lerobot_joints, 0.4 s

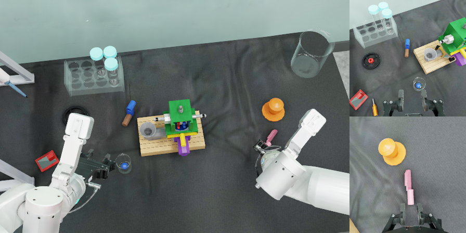R joints 68 46 -98 -107 134 -31 -68, 469 -210 53, 53 -18 -83, -66 -70 -27, 21. L joints -83 77 101 -125 -103 26 30, 446 203 174, 66 -27 -71, -38 -93 0, 32. Camera 86 69 1083, 44 -5 -90, -11 -99 0
{"right_j1.pos": 67.9, "right_j2.pos": 46.3, "right_j3.pos": -98.4, "right_j4.pos": -106.7, "right_j5.pos": 134.1, "right_j6.pos": -31.0, "right_j7.pos": -68.1, "right_grip.pos": 31, "left_j1.pos": -82.5, "left_j2.pos": 77.0, "left_j3.pos": 100.8, "left_j4.pos": -125.0, "left_j5.pos": -102.6, "left_j6.pos": 26.1, "left_j7.pos": 29.8, "left_grip.pos": 45}

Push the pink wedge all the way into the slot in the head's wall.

{"right_j1.pos": 67.1, "right_j2.pos": 46.0, "right_j3.pos": -98.5, "right_j4.pos": -105.8, "right_j5.pos": 133.9, "right_j6.pos": -31.1, "right_j7.pos": -66.7, "right_grip.pos": 33, "left_j1.pos": -82.5, "left_j2.pos": 77.0, "left_j3.pos": 100.8, "left_j4.pos": -125.0, "left_j5.pos": -102.6, "left_j6.pos": 26.1, "left_j7.pos": 29.8, "left_grip.pos": 46}
